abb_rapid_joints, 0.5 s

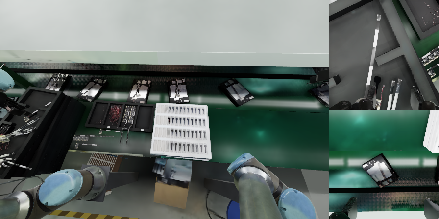R joints 46 -127 111 -96 -71 -40, 373 -469 543, 46 0 -89, 0 100 1, 88. L joints 123 -92 114 -115 -89 -113, 308 776 314, 2 2 -100, -54 -84 -3, 49. Camera 80 5 886, 43 7 -90, 7 -100 -4
T_ROB_R: MoveAbsJ [45.6,-126.6,111.4,-95.7,-71.4,-40.0], vmax, fine, tool0;
T_ROB_R: g_MoveTo 87.6;
T_ROB_L: MoveAbsJ [123.2,-91.6,114.0,-114.7,-89.5,-113.0], vmax, fine, tool0;
T_ROB_L: g_MoveTo 49.3;

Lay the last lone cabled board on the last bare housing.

T_ROB_L: MoveAbsJ [129.1,-86.4,109.1,-114.5,-87.8,-97.9], vmax, fine, tool0;
T_ROB_L: g_MoveTo 49.8;
